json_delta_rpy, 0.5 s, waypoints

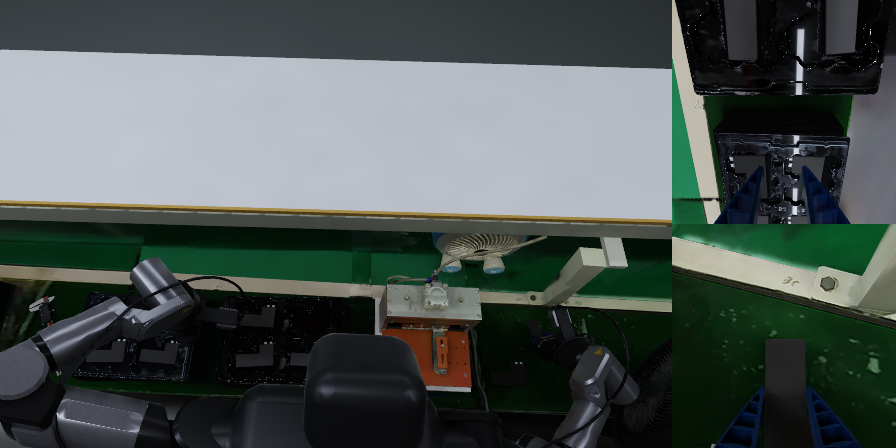R 304 -553 54, 48 14 -87, 28 -96 0, 31. L 248 341 228, 0 0 -100, -100 -2 0, 29. Camera 8 10 1363, 42 1 -91, 5 -100 1

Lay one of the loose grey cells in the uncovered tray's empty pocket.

{"right": {"position": {"x": -37.4, "y": 113.9, "z": 153.2}, "rotation": {"roll": 2.1, "pitch": -13.9, "yaw": 17.4}, "grip": 0.26}, "left": {"position": {"x": 0.1, "y": 0.2, "z": -0.1}, "rotation": {"roll": -0.1, "pitch": -0.1, "yaw": -0.1}, "grip": 0.29}}
